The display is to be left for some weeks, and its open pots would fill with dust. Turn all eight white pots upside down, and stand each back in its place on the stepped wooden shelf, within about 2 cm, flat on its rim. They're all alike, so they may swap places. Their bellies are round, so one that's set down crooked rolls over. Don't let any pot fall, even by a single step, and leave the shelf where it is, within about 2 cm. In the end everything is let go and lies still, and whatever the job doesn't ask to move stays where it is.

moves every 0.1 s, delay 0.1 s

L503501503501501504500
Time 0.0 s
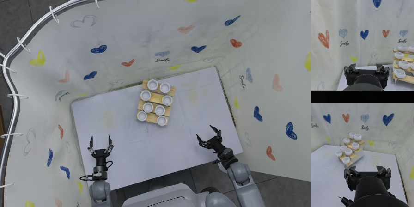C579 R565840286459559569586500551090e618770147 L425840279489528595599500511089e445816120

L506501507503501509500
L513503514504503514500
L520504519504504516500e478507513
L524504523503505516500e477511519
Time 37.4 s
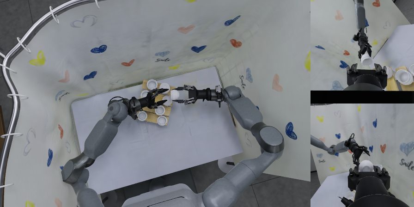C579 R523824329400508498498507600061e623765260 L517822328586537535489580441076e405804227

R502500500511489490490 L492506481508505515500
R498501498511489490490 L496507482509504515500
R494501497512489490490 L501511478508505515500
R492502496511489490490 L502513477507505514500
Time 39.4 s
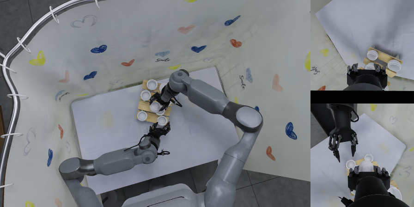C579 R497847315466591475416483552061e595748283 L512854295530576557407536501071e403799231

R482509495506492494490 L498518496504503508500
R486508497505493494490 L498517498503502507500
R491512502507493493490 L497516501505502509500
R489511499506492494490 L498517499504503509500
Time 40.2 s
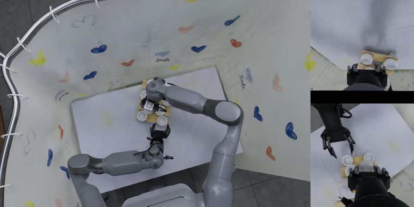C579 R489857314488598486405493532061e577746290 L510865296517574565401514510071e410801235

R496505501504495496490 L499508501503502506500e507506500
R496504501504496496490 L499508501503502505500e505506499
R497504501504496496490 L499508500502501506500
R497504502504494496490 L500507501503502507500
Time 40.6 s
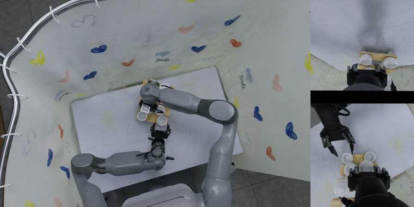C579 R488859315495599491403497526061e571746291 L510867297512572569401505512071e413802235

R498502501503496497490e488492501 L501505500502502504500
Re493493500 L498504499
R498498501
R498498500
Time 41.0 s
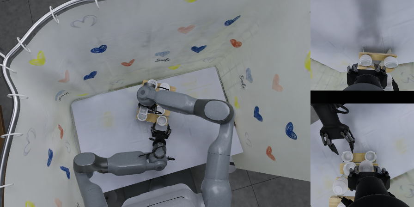C579 R488860315499600495402500521061e568744292 L510869297510571570401501514071e415803236

R499499500
R499499500
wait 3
R500507502 L501507506
R501514506 L502514512
R503518506 L502515512
R503518504 L502514509
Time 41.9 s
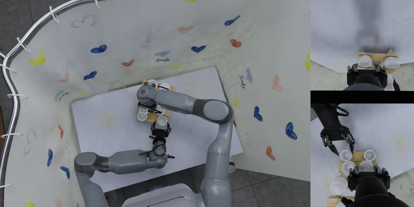C579 R488863317498600495402499521061e567745292 L510872300510571570401500514071e416803237

R502513502 L502510505e504509495
R501508500 L503506502e503509494
R500505500 L502504500
R500503500
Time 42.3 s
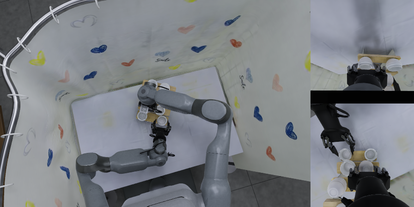C579 R488867318498600495402499522061e566747292 L510876302510571570401500514071e417805236

R501502499500500500514 L502500499500500500482
R501502499500500500508 L502500499500500500482
R501502499499500500505 L502500499500500500488
R502502500 L501500499500500500493e500506494
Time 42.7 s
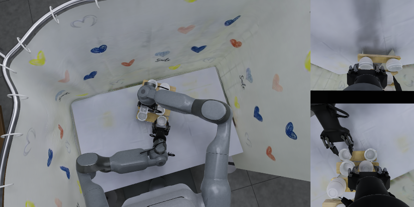C579 R488867318498600495402499521069e566748292 L510876302509571570401499514061e417805235

R501495497 L500495495500500500493e497506492
R499488494 L498490491500500499493
R497479492 L498481487500500499490
R497473491500501501500 L498475483499499498490
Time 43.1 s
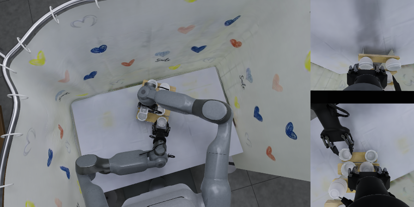C579 R488865316499600494402500522069e567747292 L510873299510571570401500514061e416806233

R500470491496506505500 L501471485497498493490
R503469493493510509500 L501471487496496489490
R512473501492512511500 L503474495495495487490e489504487
R516477504491512511500 L507479500494495486490e493505488
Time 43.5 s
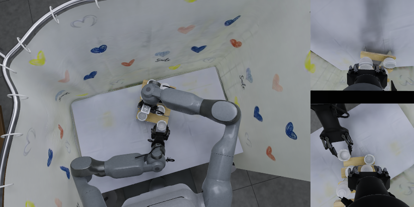C579 R488854311489599487405494531069e576743290 L510863293515573566401511509061e412806231

R522480508491513511507 L508481506494494486490
R526480511491513511507 L509481510495494486490
R530479513491512510505 L509481512495494487490
R532480513491512510500 L508482512495494488490
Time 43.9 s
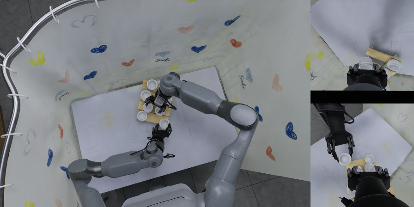C579 R497845313471593477413485547074e592744285 L514856295525576561405532499061e410807228

R523486510495509507500 L506486510497496491490
R525487510495509506500e523497486 L507486510497497491490
R526483508492509509500e523497485 L509484511495496489490
R526487512495508506500 L506485512497496492490
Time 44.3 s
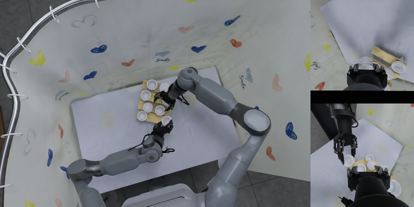C579 R506839316457586472422481560075e603745279 L518850299533576557411545491061e410807228

R527488513495509506500 L506485512497496491490
R527483510492510509500 L508484513495495488490
R523489511495508506500 L504487512497496492490
R523492509494509506500 L504488512497496491490
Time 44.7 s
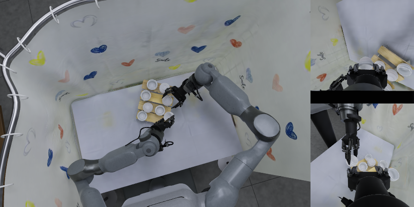C579 R516833320446578470432480571075e611746273 L520844303540574554419556483061e411808228

R524487507491510510500 L506485514494495488490
R531489512491513511500 L504482519494494487490
R529491512491513510500e515504486 L504482521495494486490
R525492509491513510500e511503489 L501486521494493486490
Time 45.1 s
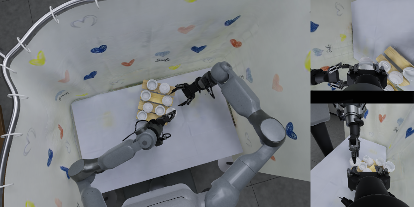C579 R525828323431566470446480582075e617748268 L523838309549571551431567473061e413809228

R523493509491513510500 L500486521494493486490
R520493508490512510500 L499487522494494486490e501500500
R517496507490512510500 L498488522494494486490e501500501
R513496507491512510500 L496488524494493487490
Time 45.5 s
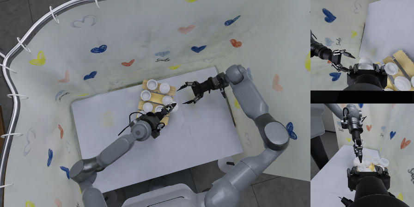C579 R532824326417550476464486592075e621751264 L525832316559564549449577461061e414811227

R512496506491512510500 L496488523494493487490
R508499503494507505500 L498493514496496492490
R505500502494506505500 L498495513497497493490
R500496504494508508500 L500493513496496490490
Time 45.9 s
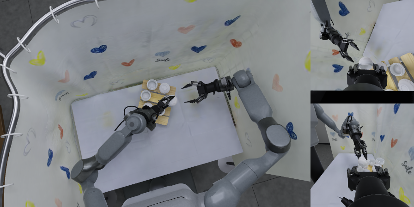C579 R535822328409537483479493597075e624753261 L524828324565558549464580452061e416812228

R502501502494507506500 L498494512496496492490e500499501
R500500502494507506500 L498496510496497493490e498498501
R497498503494507506500 L497495510497497493490
R498500501495507505500 L496497509497496493490
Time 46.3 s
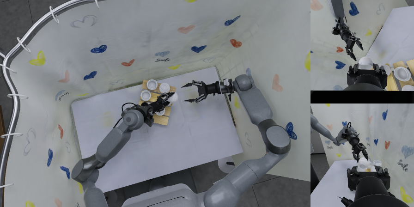C579 R535821330404527490489500599075e625755259 L524826328570553548476580445061e417812228

R499500501496505504500 L499498506498497494490
R498500500495506506500 L500497506497497493490
R496499501494508507500 L500496506496496491490e499501497
R497501499494507506500 L499497506496496491490e497500497
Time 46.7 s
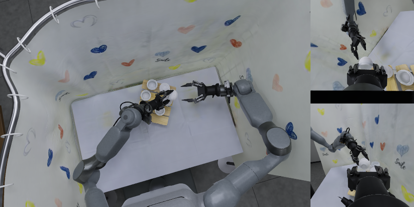C579 R534820331402518497499507600075e626757257 L524824330573548549488580441061e418814226

R498501499494506506500 L497501504496497493490
R498502499495506505500 L497500504497497494490
R499502499497503502500 L497500503499498497490
L499500501
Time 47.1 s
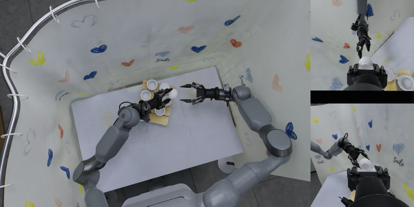C579 R532821331401511505506514599075e627758255 L524823332575543550498577437061e417814225

hold
hold
R491500501
R481502501
R472503499
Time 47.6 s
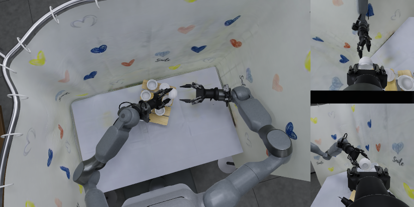C579 R531821331401511506507515599075e627758256 L523823332575543550498577437061e417815225

R470503499
R477502499501499501495 Le494495503
R485501498501499501495 Le493494503
R492502499500500500493 L498501501
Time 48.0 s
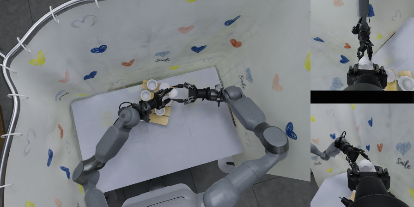C579 R521822332401510505507514599073e625759259 L524823332576542550499577437061e417814225

R496501499
R498500499500499500483
R499500499500499500485
R499500500500500500490
